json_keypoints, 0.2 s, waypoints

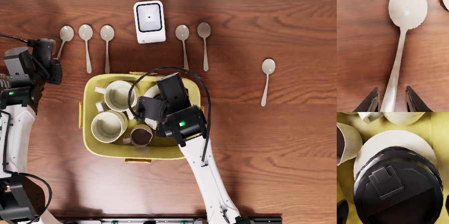R 404 -57 152, 2 23 -97, 99 -16 -2, 91. L 551 299 37, 46 -8 -89, -17 -98 0, 25. Camera 458 -52 1018, -7 -1 -100, 1 -100 1
{"right": {"points": [401.7, -83.6, 269.1, 349.3, -47.5, 153.3, 458.6, -65.7, 151.2]}, "left": {"points": [495.8, 308.1, 143.6, 547.0, 276.7, 37.3, 554.8, 320.7, 37.4]}}

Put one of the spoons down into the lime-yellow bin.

{"right": {"points": [405.3, -89.3, 307.4, 359.3, -52.2, 189.0, 468.9, -74.2, 192.2]}, "left": {"points": [497.6, 309.4, 121.0, 549.7, 277.2, 15.4, 557.9, 322.0, 15.5]}}
